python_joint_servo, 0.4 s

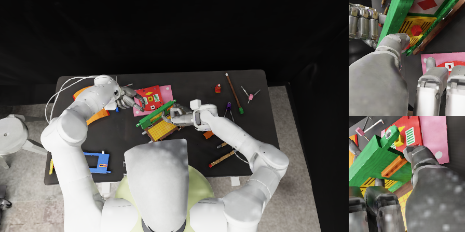R joints 54 -41 16 86 123 -43 -8, 484 -22 123, 78 56 -27, 59 -81 0, 48, tips -45 -64 203, -43 -122 201, -20 -74 103, 1 -77 96, 20 -84 87. L joints 106 -22 -59 58 -13 40 6, 482 109 132, -61 -58 -54, 65 4 -76, 41, tips -47 69 201, -46 119 201, -20 74 102, 0 76 96, 18 82 86. Camera 58 -20 1217, 33 -2 -94, -3 -100 1
right.servo_j([0.947, -0.719, 0.277, 1.509, 2.153, -0.753, -0.140])
right.gripper.move(0.048)
right.move_thumb(-0.045, -0.064, 0.203)
right.move_index(-0.043, -0.122, 0.201)
right.move_middle(-0.020, -0.074, 0.103)
right.move_ring(0.001, -0.077, 0.096)
right.move_little(0.020, -0.084, 0.087)
left.servo_j([1.843, -0.389, -1.023, 1.019, -0.223, 0.703, 0.102])
left.gripper.move(0.041)
left.move_thumb(-0.047, 0.069, 0.201)
left.move_index(-0.046, 0.119, 0.201)
left.move_middle(-0.020, 0.074, 0.102)
left.move_ring(0.000, 0.076, 0.096)
left.move_little(0.018, 0.082, 0.086)

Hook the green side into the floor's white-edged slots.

right.servo_j([0.941, -0.712, 0.271, 1.492, 2.136, -0.746, -0.162])
right.gripper.move(0.001)
left.gripper.move(0.040)
left.move_index(-0.046, 0.120, 0.202)
